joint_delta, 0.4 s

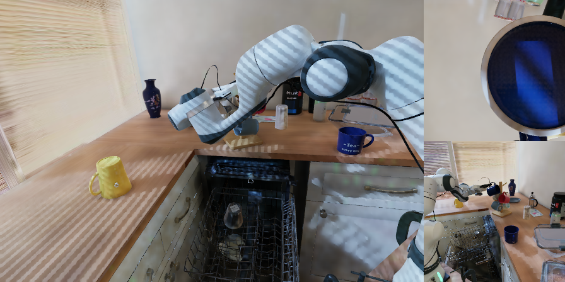R joints 29 39 -5 -79 -94 64 -35, 673 3 322, 5 -96 29, 97 -3 -26, 15. Camera -60 605 478, 79 -46 -40, -53 -85 -7

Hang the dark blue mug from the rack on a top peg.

R487548494566490517480485
